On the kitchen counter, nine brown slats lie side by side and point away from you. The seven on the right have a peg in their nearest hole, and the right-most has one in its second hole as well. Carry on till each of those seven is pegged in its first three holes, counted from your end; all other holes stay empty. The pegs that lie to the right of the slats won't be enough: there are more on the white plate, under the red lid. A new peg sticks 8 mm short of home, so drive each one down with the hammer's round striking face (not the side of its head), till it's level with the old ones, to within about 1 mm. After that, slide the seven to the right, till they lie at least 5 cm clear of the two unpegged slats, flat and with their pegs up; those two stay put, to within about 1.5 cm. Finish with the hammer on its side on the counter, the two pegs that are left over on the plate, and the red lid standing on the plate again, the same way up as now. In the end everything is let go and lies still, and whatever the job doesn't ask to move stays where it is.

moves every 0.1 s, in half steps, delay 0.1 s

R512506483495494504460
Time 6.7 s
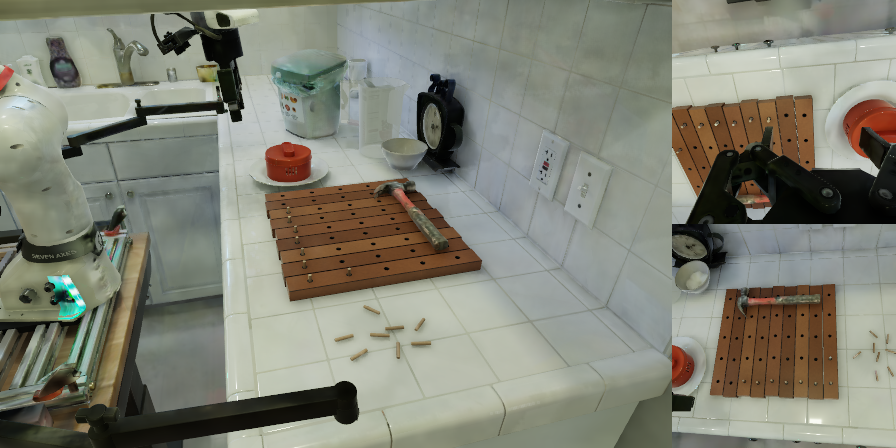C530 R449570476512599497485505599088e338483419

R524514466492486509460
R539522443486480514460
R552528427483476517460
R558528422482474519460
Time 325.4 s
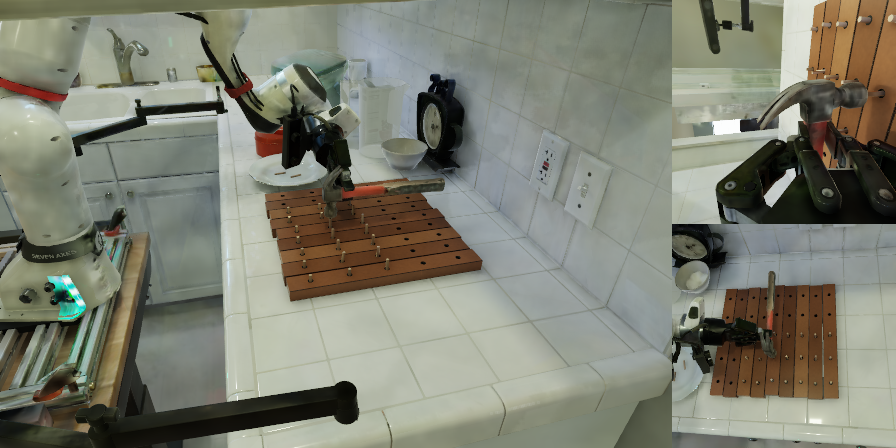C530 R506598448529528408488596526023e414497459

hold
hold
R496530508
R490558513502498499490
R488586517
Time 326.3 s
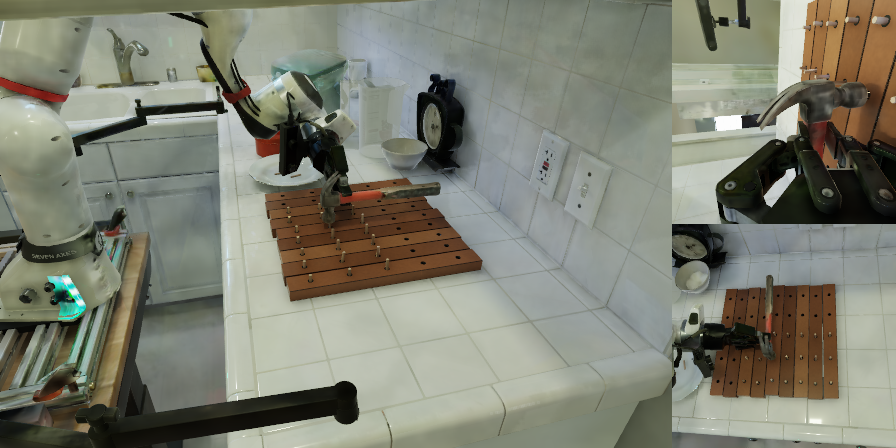C530 R505602449531527409489596525024e415498460

R507482492506504501490
R507464477506504501490
R507448461504504502490
R504460451
R503476449
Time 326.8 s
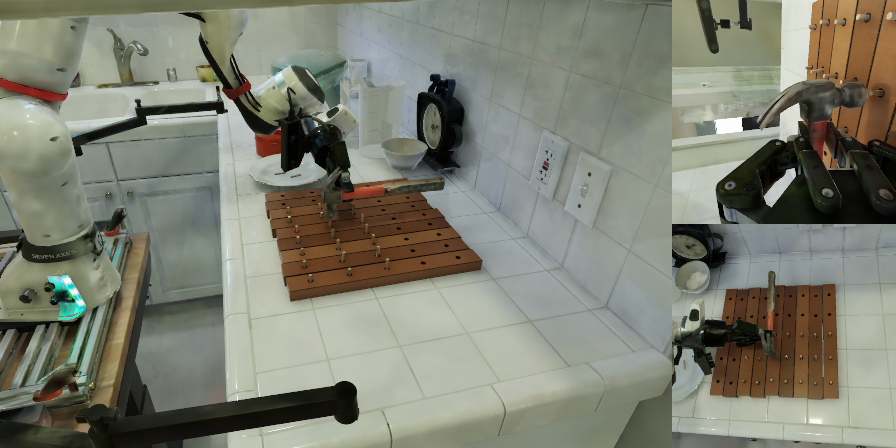C530 R506598446530528409491596527024e414496458

R499494454501500507490
R498504463501500507490
R500506472499498506490
R502504478
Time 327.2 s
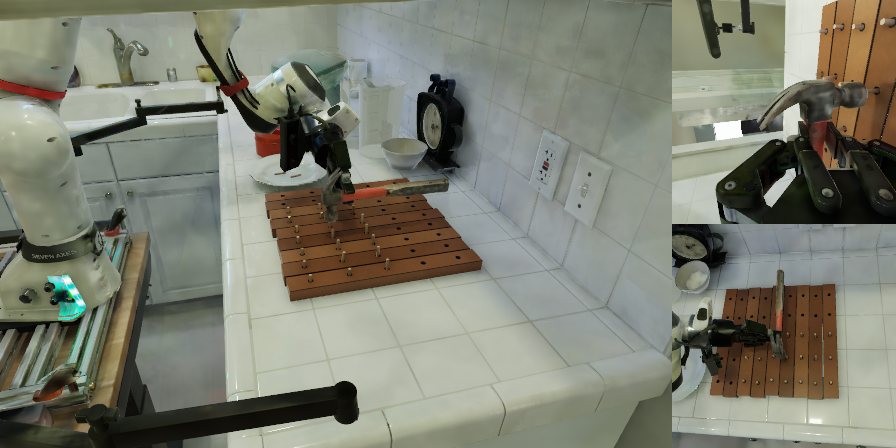C530 R506596440529529409491596528024e412493455

R503502482
R505504491
R509506495
R511508501
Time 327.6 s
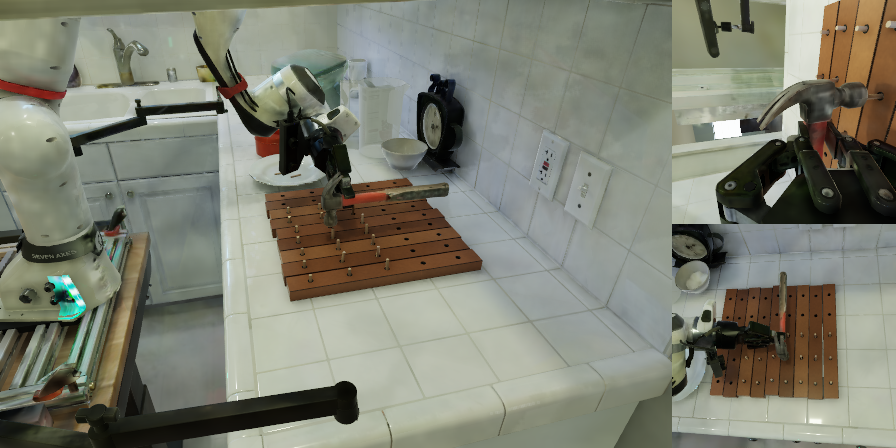C530 R506597438530529409490596528024e412493454

R510508500
R510506500
R509506498
R509506498
R509506498
R509506498
R509506498
R510504500
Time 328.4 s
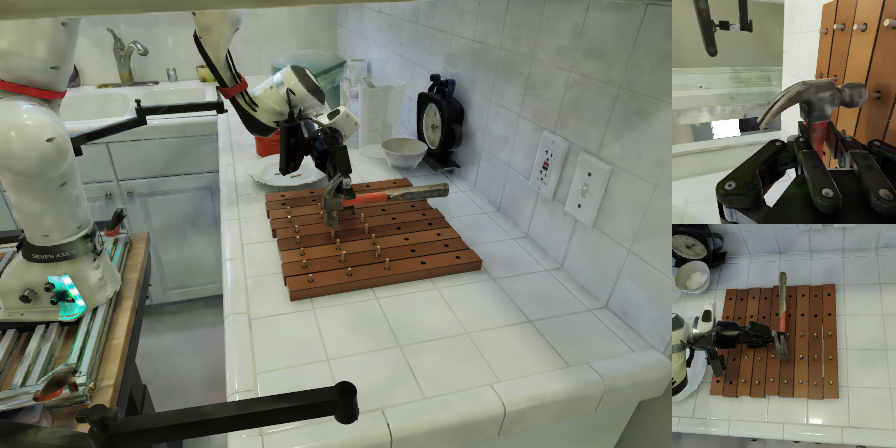C530 R507598438530530409490595528024e413493454

R508502501
R508500504
R505500503
R504498502
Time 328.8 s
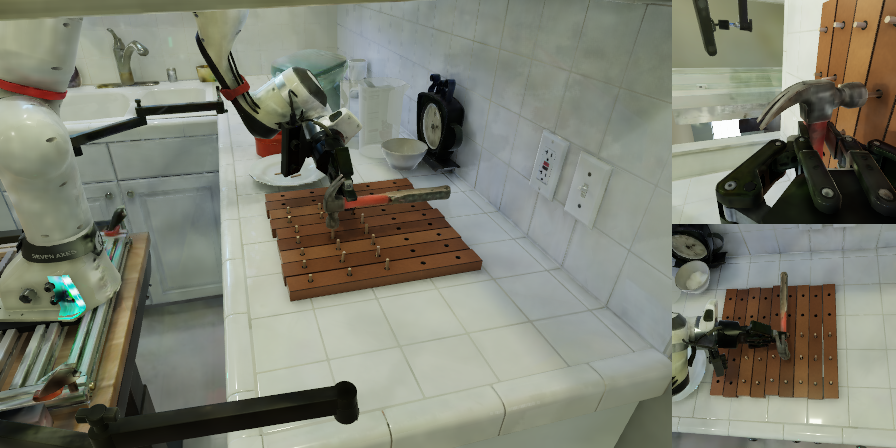C530 R507598438530530409489595528024e413494454

hold
hold
hold
R497498500
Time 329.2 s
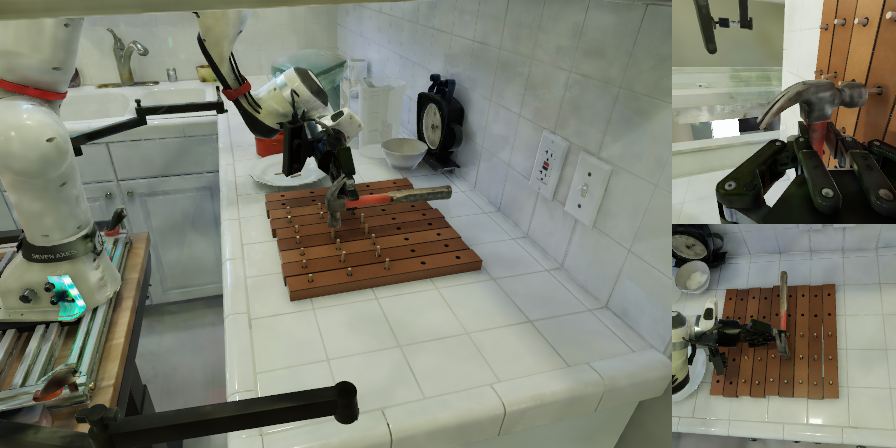C530 R508598438530530409489595528024e414494455

R497498500
R497498500
R497498500
R497498500
R497498500
R491528505
R488558510
R484586515
R487578516
R487572516503502495490
R484572515506502495490
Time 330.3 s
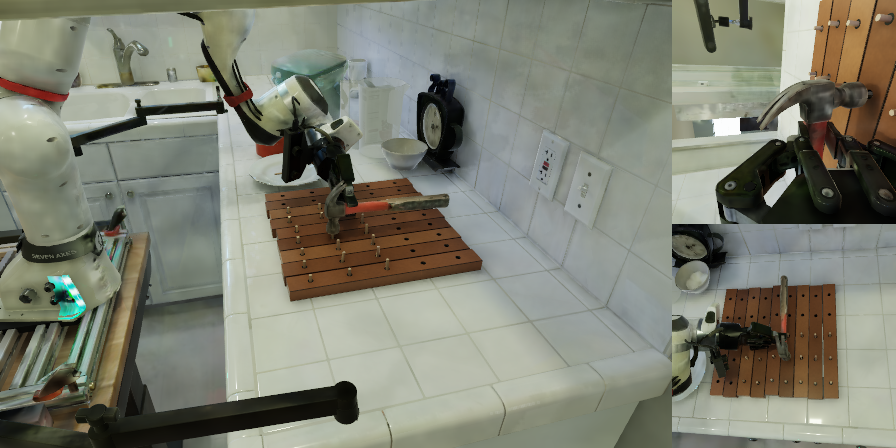C530 R508602439530527408487596524024e416496457

R494526505509502495490
R501480494511502494490
R502462478511502494490
R503446462509502495490
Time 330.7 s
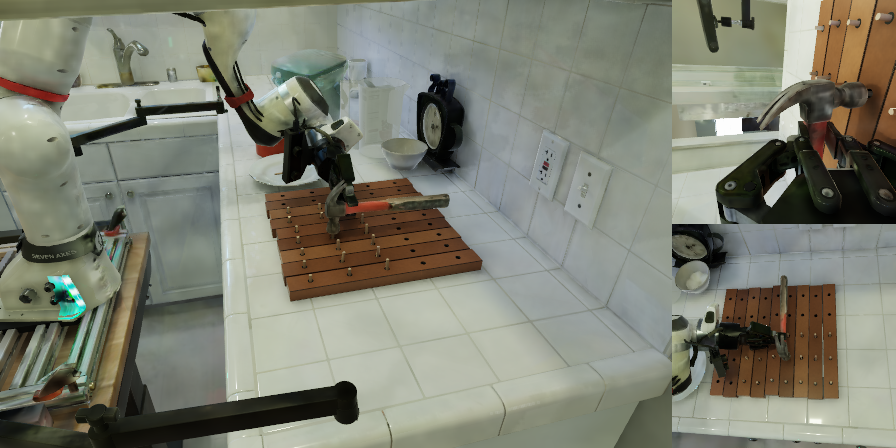C530 R508601439529526408488596523024e416497457

R502458452509502498490
R498476450507498499490
R498496456506496501490
R494506464506496501490
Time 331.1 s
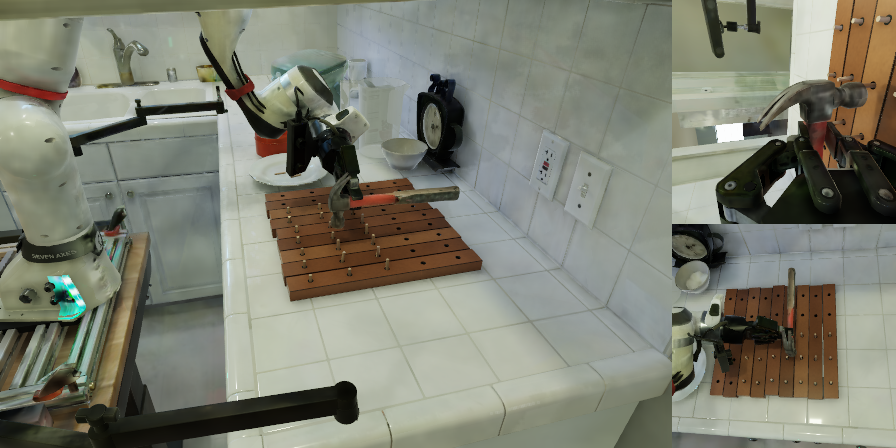C530 R510595433527528408490596526024e414494453

R493508472506496501490
R494506477504496499490
R495502484504494499490
R498504491504494499490
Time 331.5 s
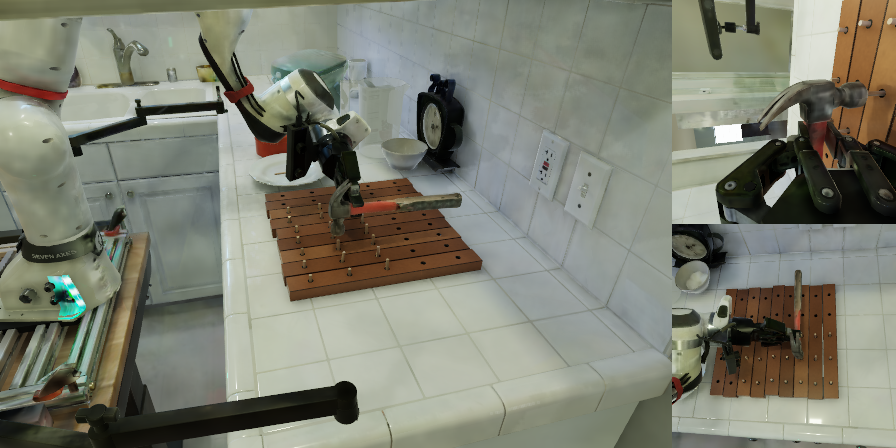C530 R510597428527528408489596526024e414493452

R500508497506496498490
R503510500506496498490
R503510500505496496490
R502508499
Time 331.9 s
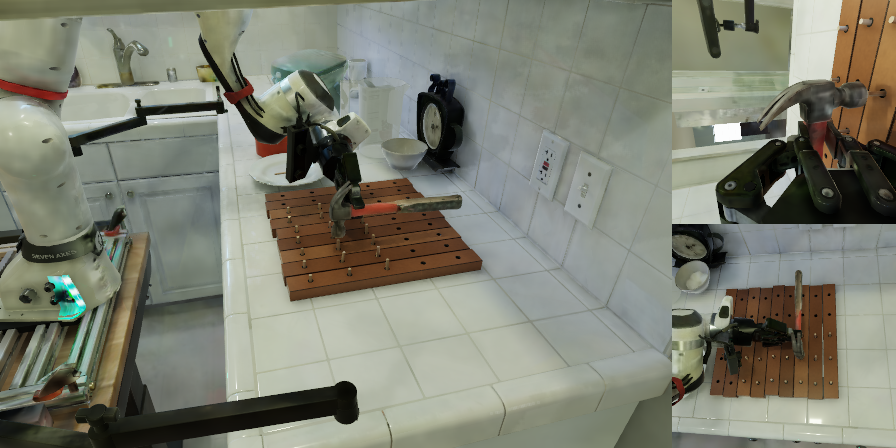C530 R511597428528528408489596526024e414493452

R500506497
R500508497
R500508497
R499508498
R497506497
R496504498
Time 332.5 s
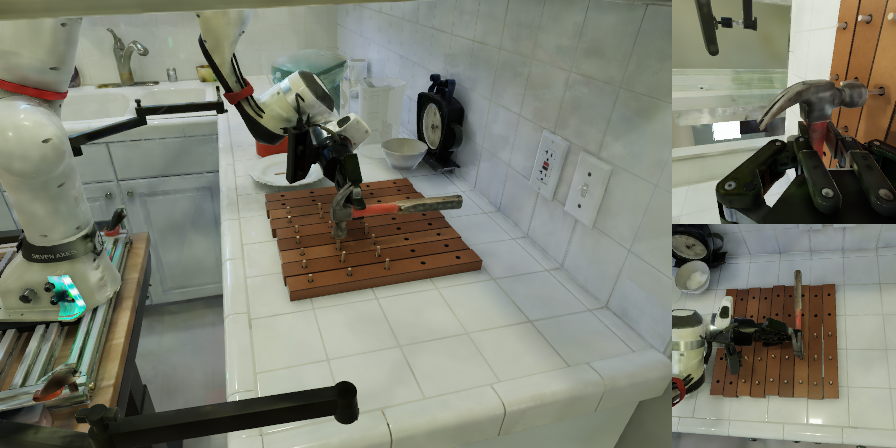C530 R511598428529529409489596527024e414493452

hold
R497496500
R498494501
R498494501
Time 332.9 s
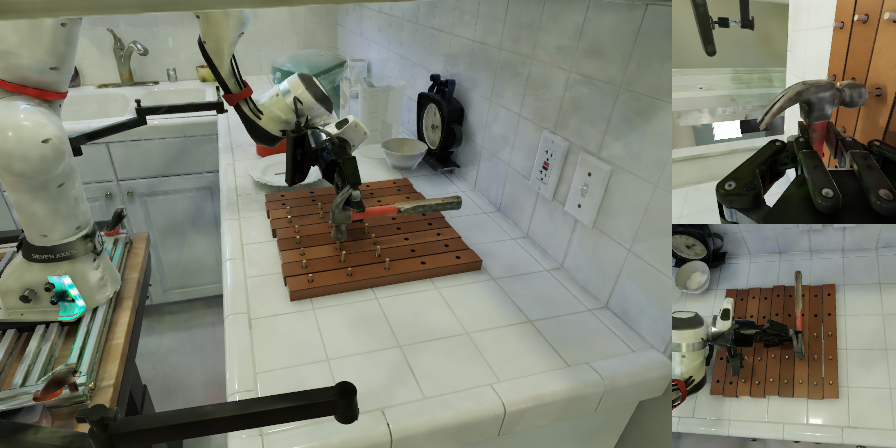C530 R511599428529529409490596527024e415493451

R498496501
hold
hold
hold
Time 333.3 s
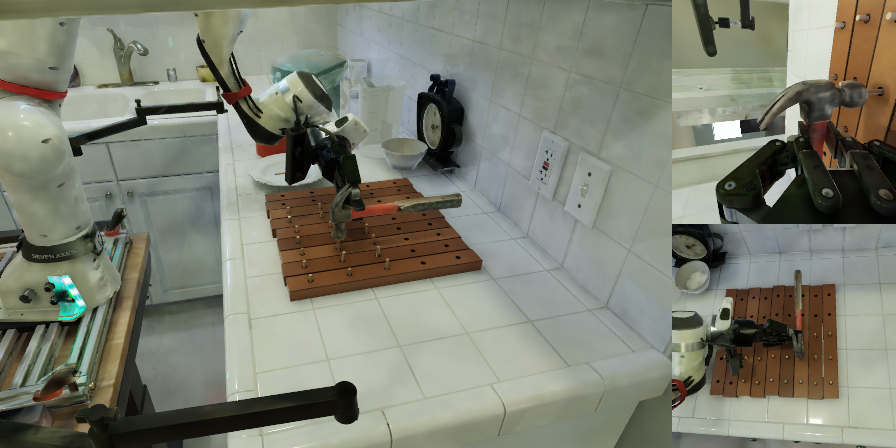C530 R511598428530529409490596528024e414493451

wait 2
R498530507
R492558512
R490586516
R493578513
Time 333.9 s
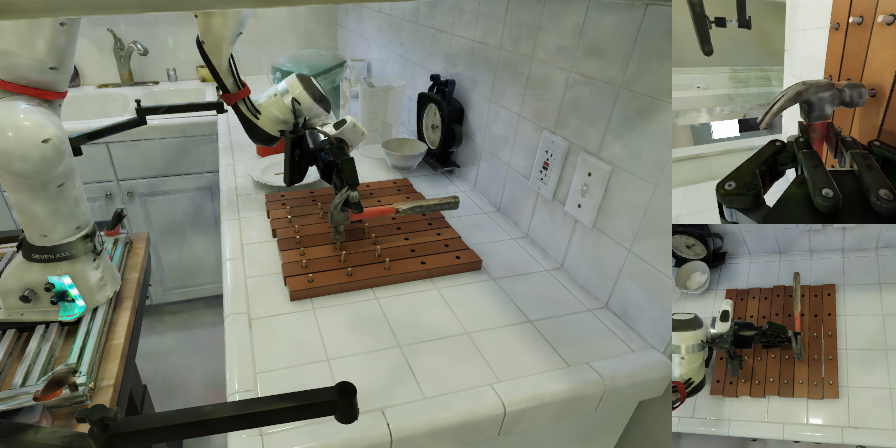C530 R510600429530530410490595528024e414493451

R496572511
R494574512
R500528500
R508482491
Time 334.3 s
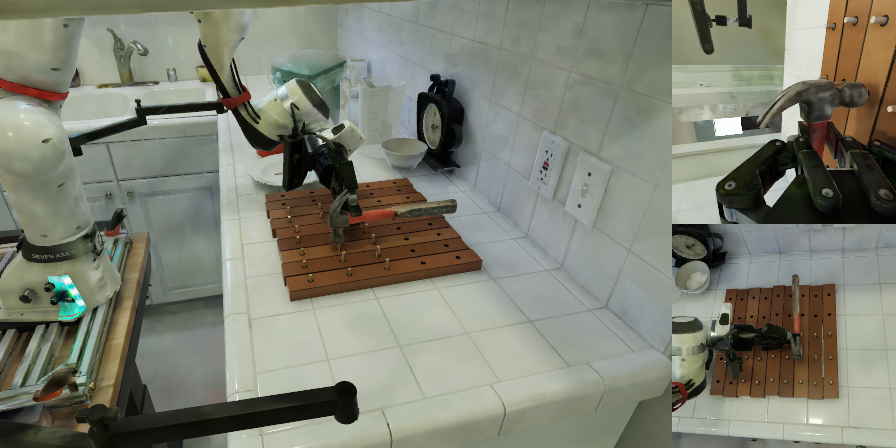C530 R510602429531528409489596526024e415494452

R508464475
R509448460
R507458451
R504476451
R501494456499500506490
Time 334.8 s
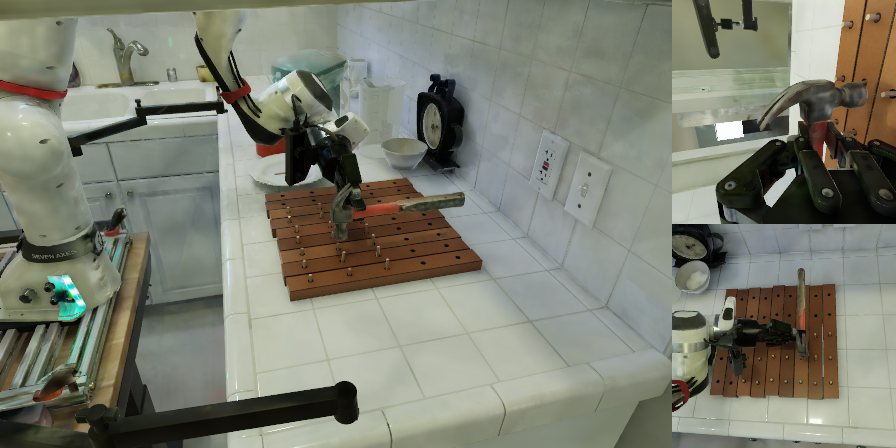C530 R511596424530529409492596528024e413492449

R498504466498498507490
R499506473498498507490
R502506478
R503502485
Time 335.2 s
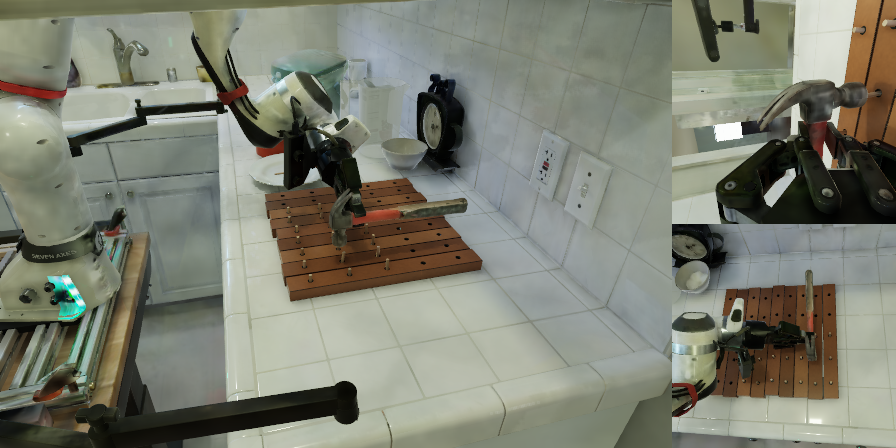C530 R511596420529529409491596528024e413491447

R508504491
R510506497
R513508500
R512508498
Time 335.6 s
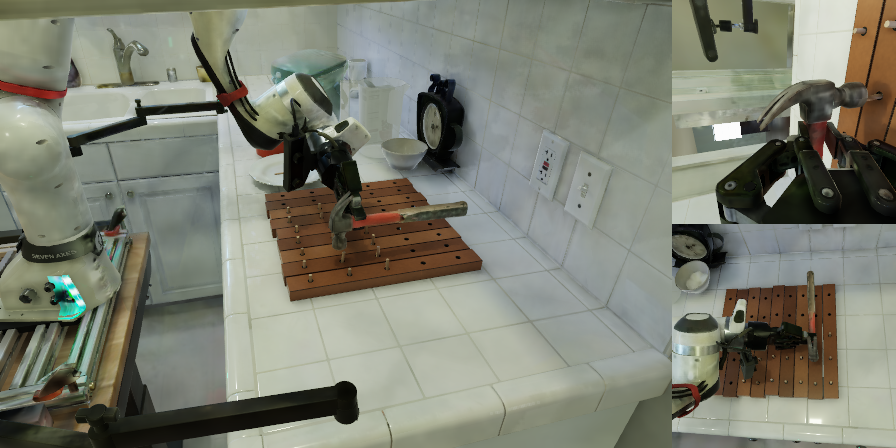C530 R511597418530530409490596528024e413491447

R512506498
R510506497
R510506497
R510506497
R510506497
R510506497
R512504498
R511502501
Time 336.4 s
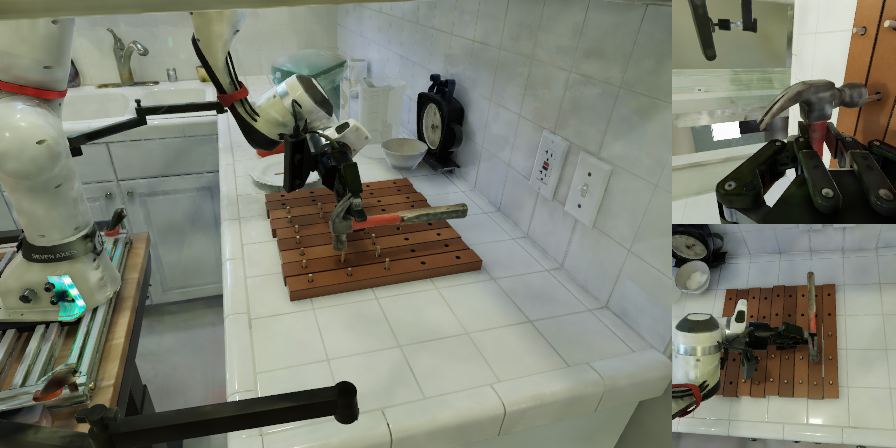C530 R511598418530530409489595528024e413491447

R508500504
R505500503
hold
hold
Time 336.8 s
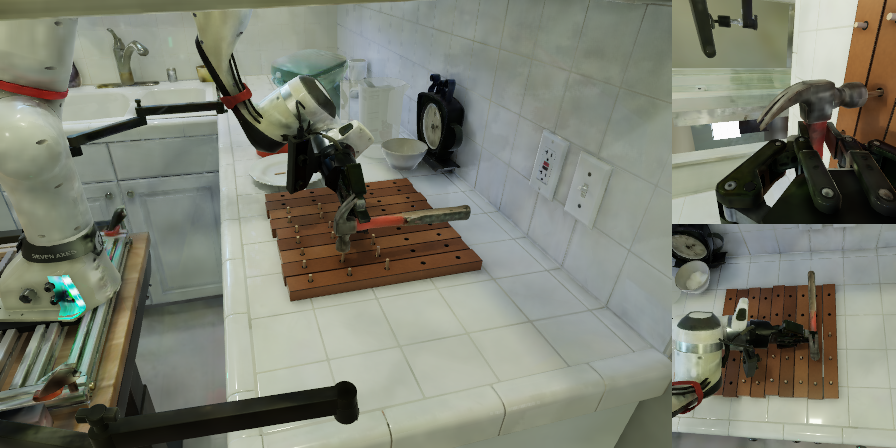C530 R513598418530529409489596527024e415492448

R496498501
R496498501
R496498501
R496498501
R494498499
R496498498
R496498498
R493528503
R489556512
R485584517
R487578516
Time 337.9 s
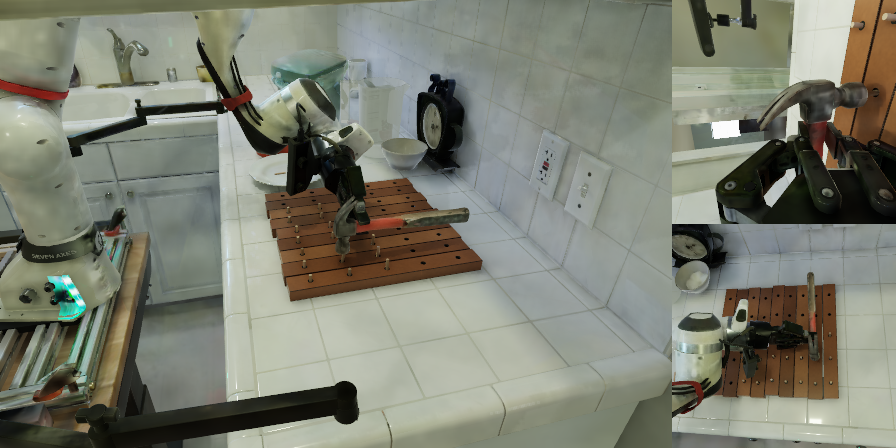C530 R512600419530529409488596526024e415493449

R490576513
R490576513507502497490
R497528503509502495490
R502480490509502495490
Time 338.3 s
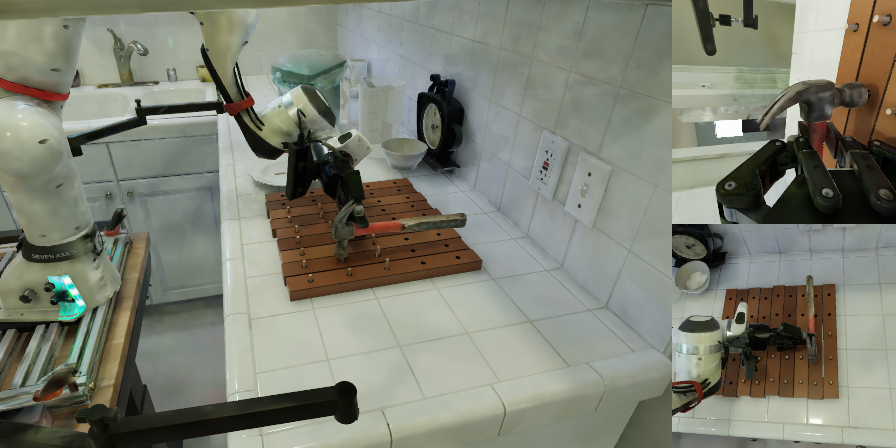C530 R512602419530526408487596523024e417494450

R522462485510502497490
R538446480510502497490
R560454475509502498490
R571472474507500499490
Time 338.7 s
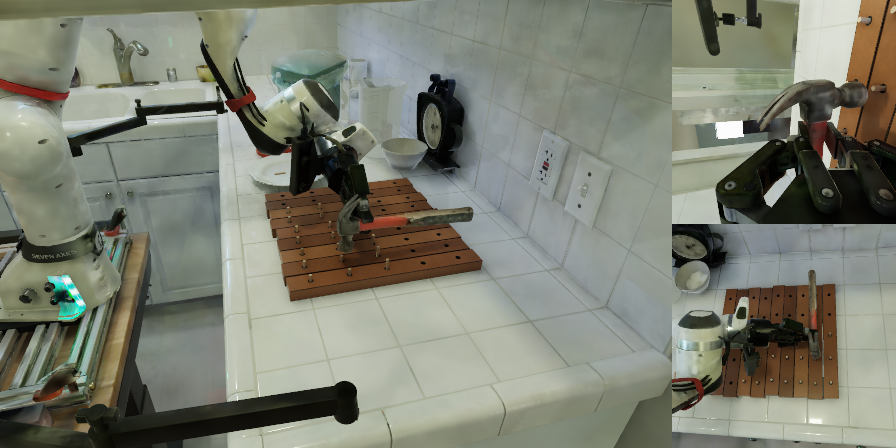C530 R514599418529527408489596524024e416493449

R565490479
R562506481
R558516486
R555520489
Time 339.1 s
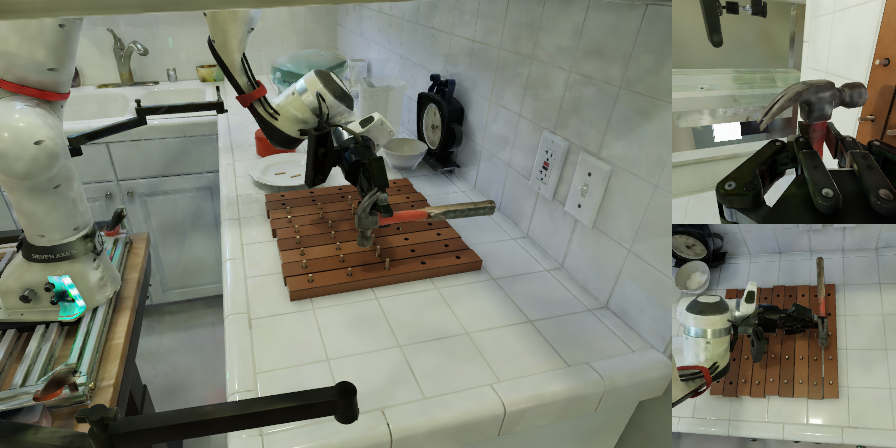C530 R523593414528529409489596527024e418494447

R551520490
R545516492
R541514493
R536512494
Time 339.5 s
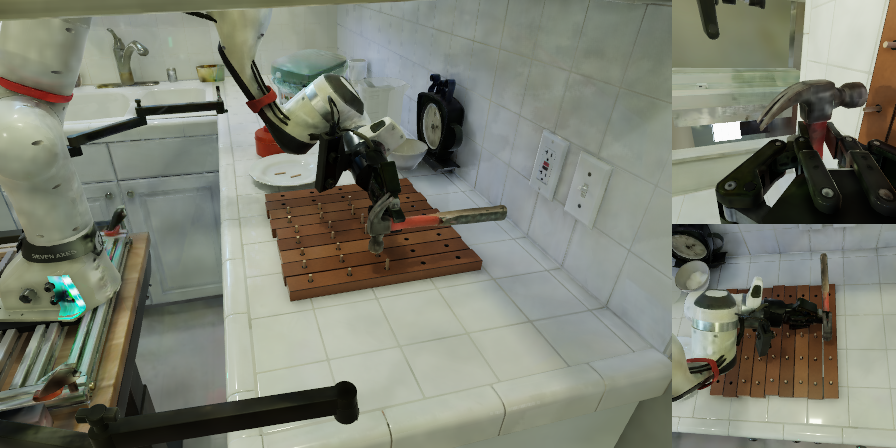C530 R527595413528529409489596527024e421496448

R533514496
R530518499
R528520500
R524518501
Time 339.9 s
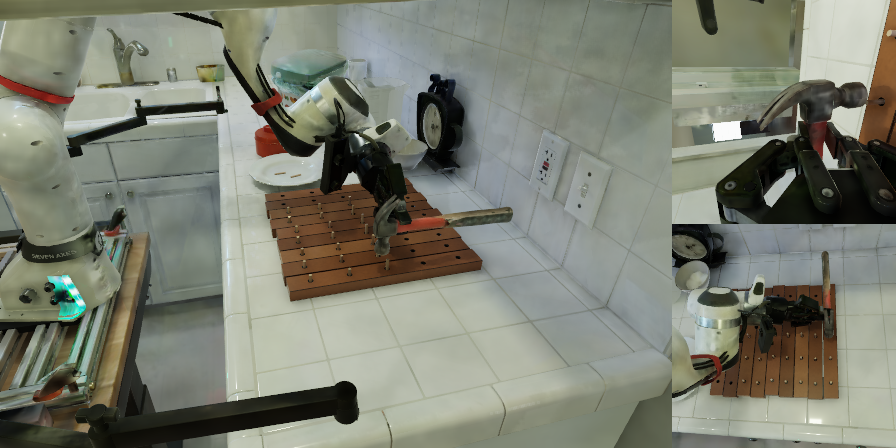C530 R530596413528529409489596527024e423498448

R522514498
R519512498
R516508497
R516508497
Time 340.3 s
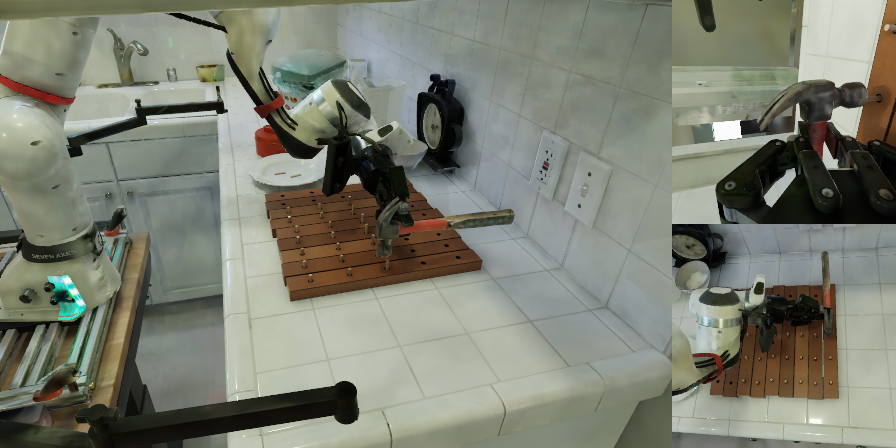C530 R531597413528529409489596527024e424499449

R516508497
R513508497
R509506498
R504504502
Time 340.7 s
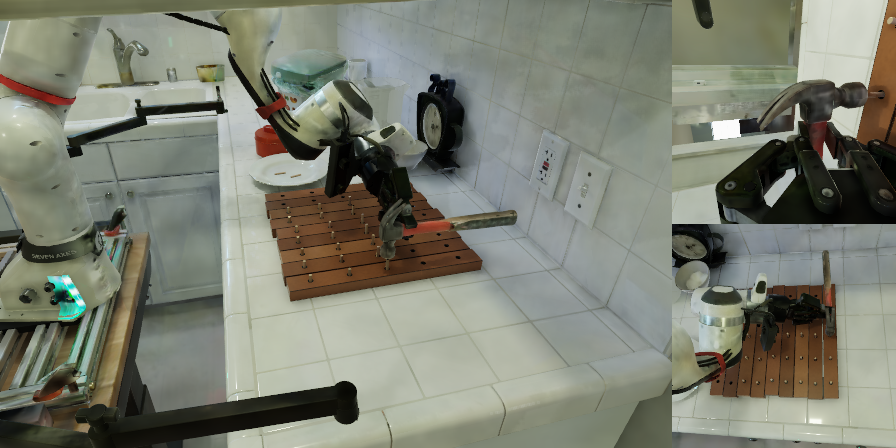C530 R532598412529529409489596527024e424500449

R501502504
R499500506
hold
hold
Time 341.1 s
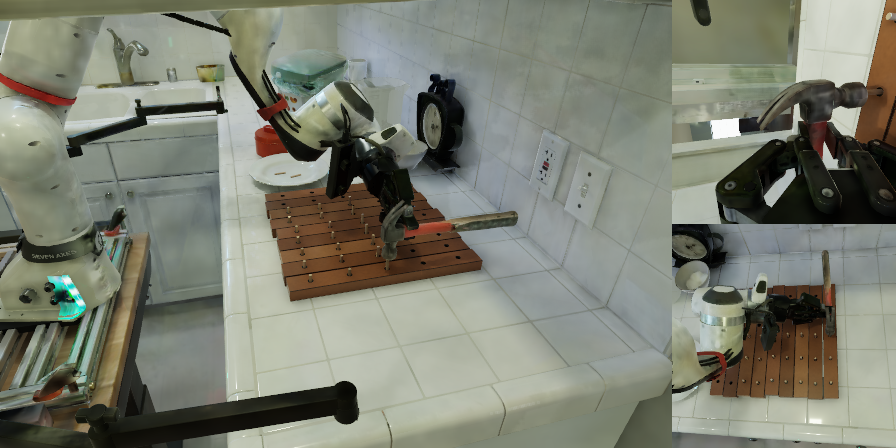C530 R533598413529530409489596527024e425500448

R497498497
R497498497
R497498497
hold
hold
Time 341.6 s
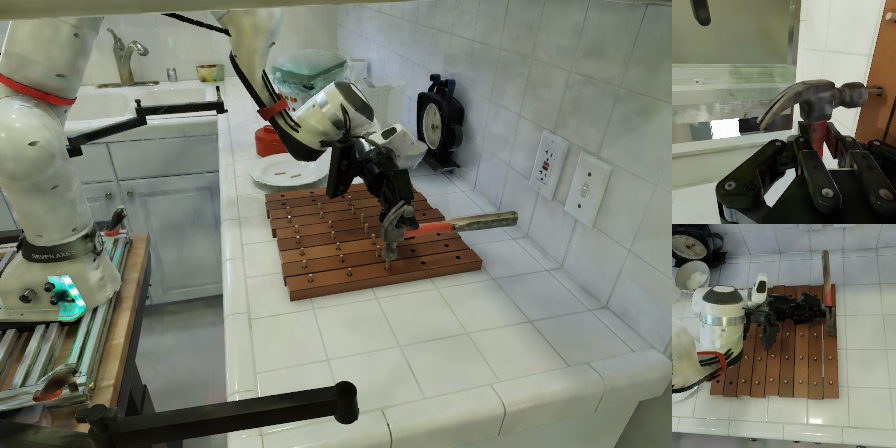C530 R533598413529530409489595527024e425500448

hold
R495526507
R492556512
R489584519500500503490
R491576515
R488574514
R487572516505504496490
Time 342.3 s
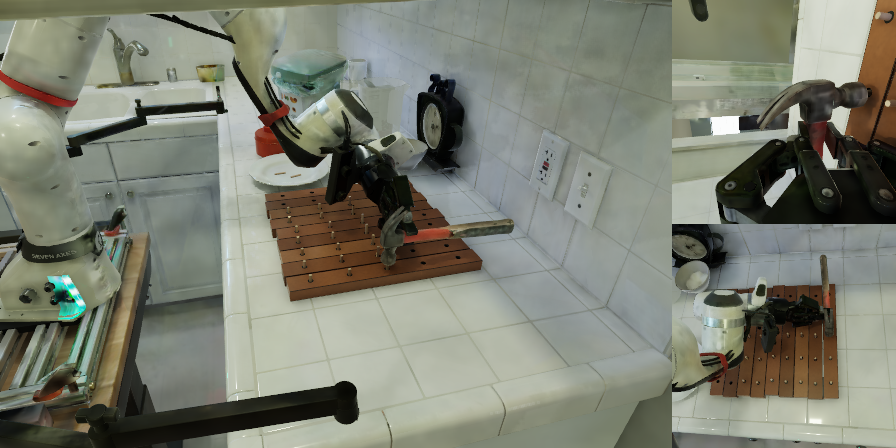C530 R533602414530528409486596525024e427502450

R491526502506504498490
R495480491507504497490
R488462504509504498490
R481444521509504498490
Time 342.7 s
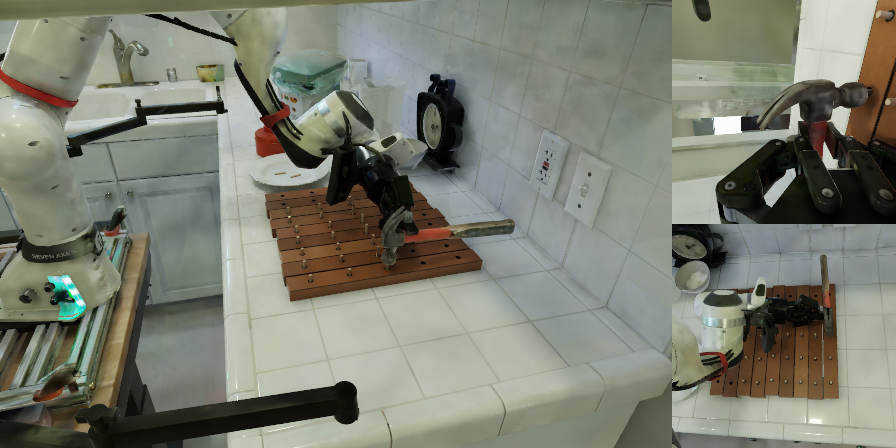C530 R533601414530527408487596524024e427503450

R474456534507502499490
R463474540506504501490
R456494538504506502490
R454504529503506503490
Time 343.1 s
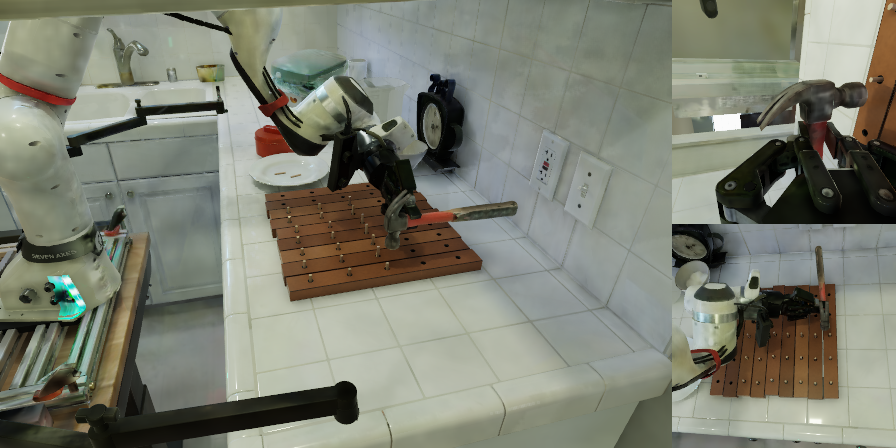C530 R534596418531529409488596526024e424500449

R456506522501506502490
R460502517501506502490
R465500510503508500490
R471502508502508499490
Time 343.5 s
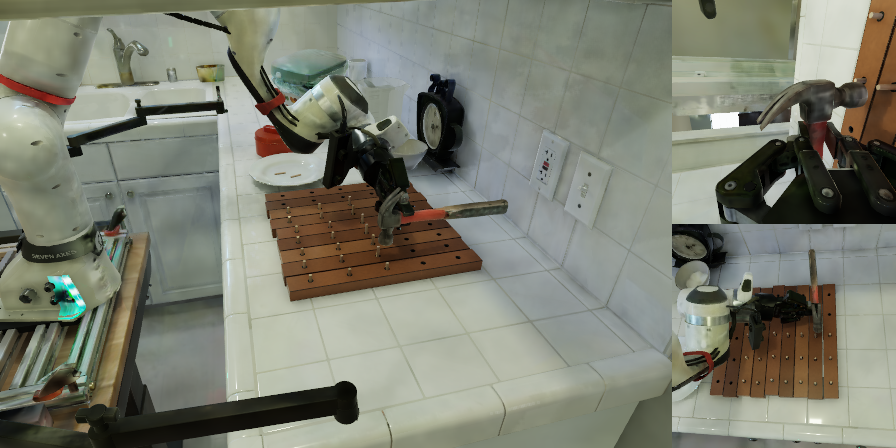C530 R532597421532529410487596526024e424500450

R477506506502508499490
R480508503502508499490
R480508503502508499490
R481508502502508499490
R481508502502508499490
R481508502502508499490
R481506502502508499490
R481506502502508499490
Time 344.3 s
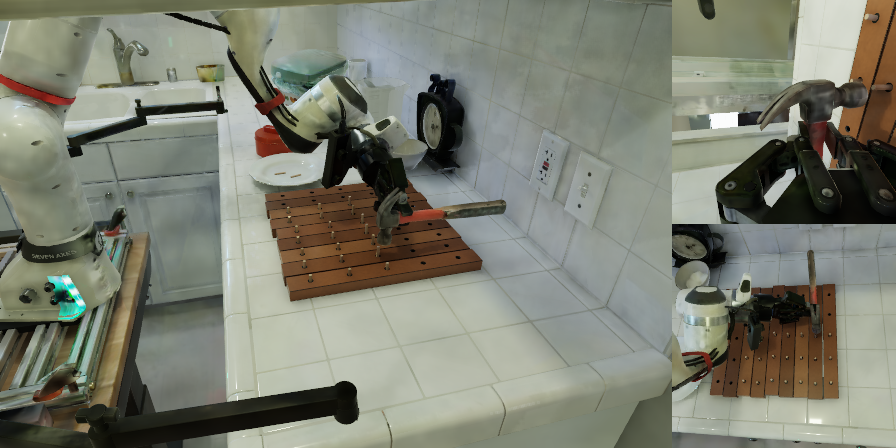C530 R531597422531529410486595526024e424500451

R484504503500506497490
R490502503
R494500502
hold
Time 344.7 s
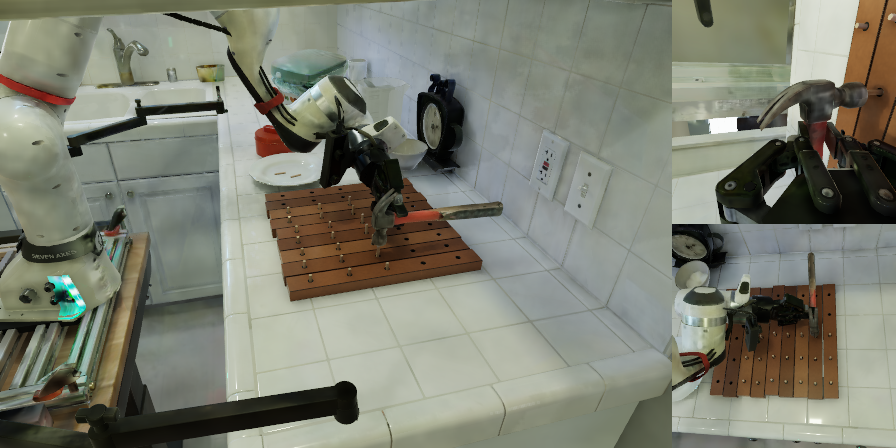C530 R529598423529530409487595527024e423500451

hold
R502498496
hold
hold
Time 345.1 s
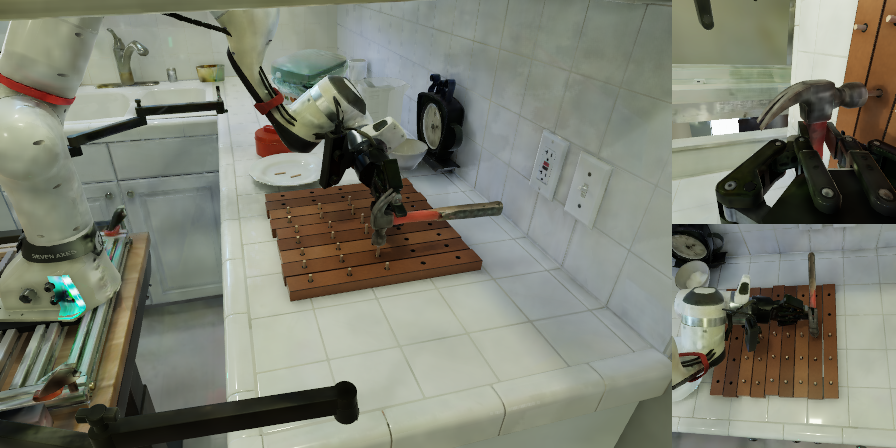C530 R529598423529529409488596527024e423500451

hold
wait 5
R498530504
R493560511
R493588516
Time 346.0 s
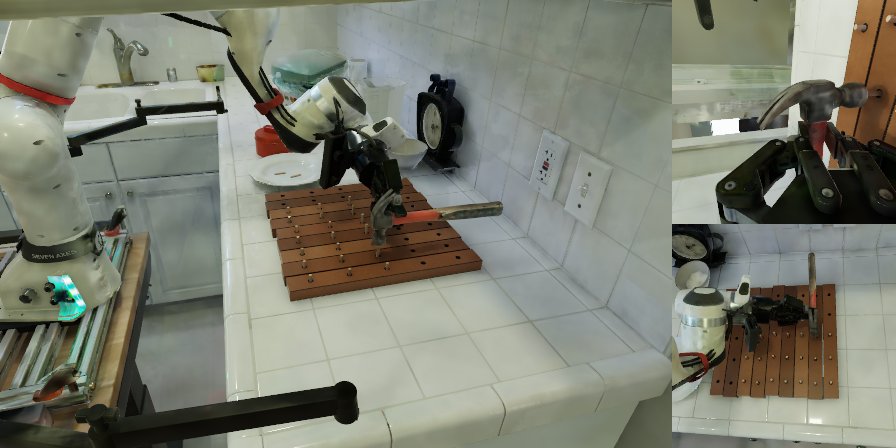C530 R529599423529529409488596527024e424501452

R494578515
R496572514
R496574514507500502490
R501528502508500501490
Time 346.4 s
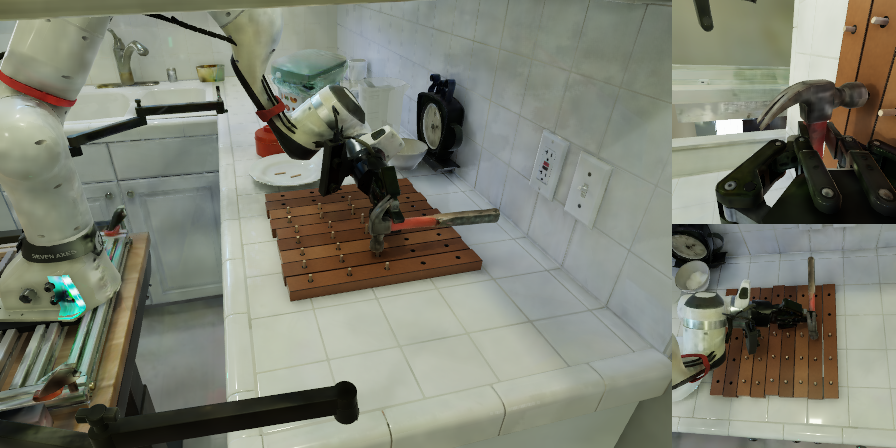C530 R528602423528526408489596524024e425503454

R507482492511498501490
R502464506511498501490
R496446521510498502490
R489456534508498504490
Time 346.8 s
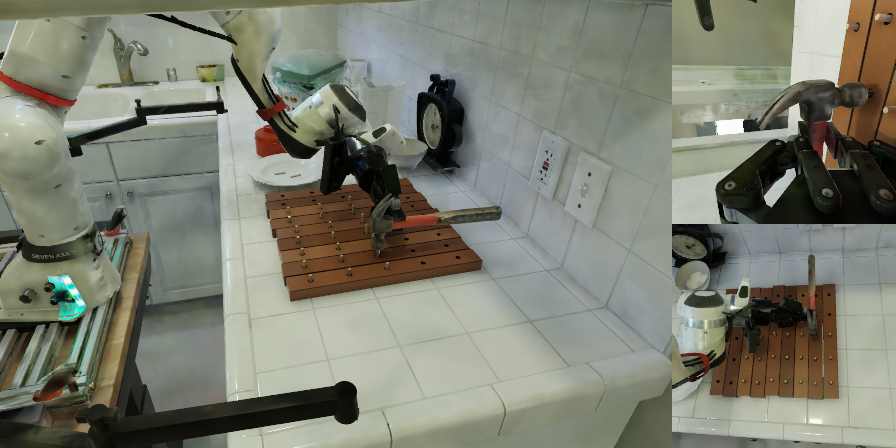C530 R529600424529527408490596525024e425502454

R483474539507498505490
R479490538502498506490
R480498529501500507490
R482500522499500506490
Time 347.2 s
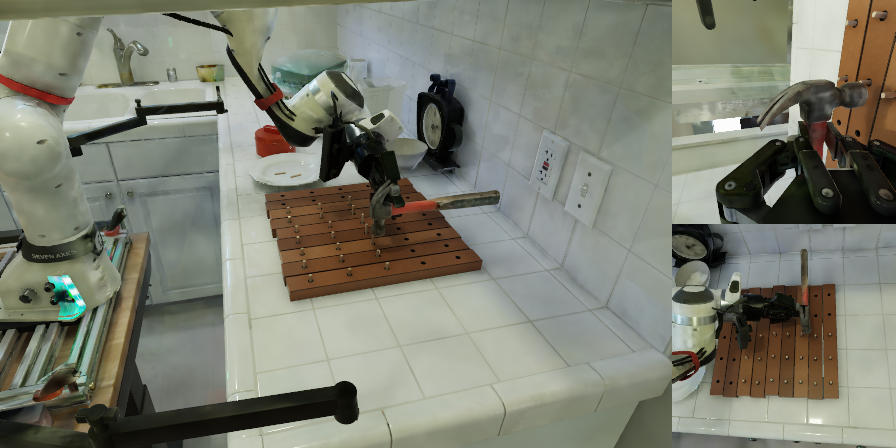C530 R529596428530529409491596528024e422500453

R484500518
R492502512
R496506508
R499510506
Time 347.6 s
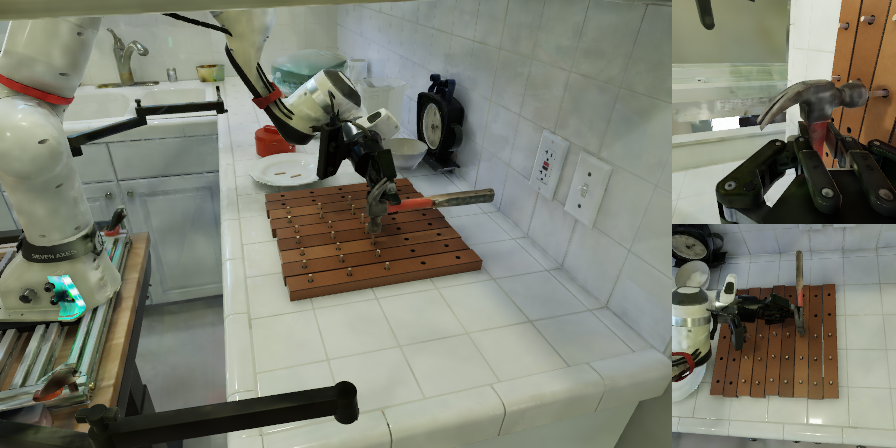C530 R527597432530530409490595528024e422500454

R501508504
R501506504
R502502506
R502500506
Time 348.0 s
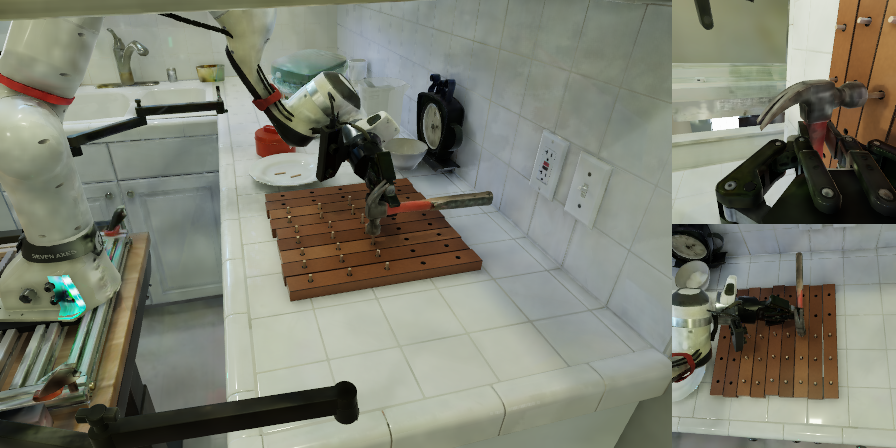C530 R527598432530530409489595528024e422501455

R502500506
R502500506
R503500503
hold
hold
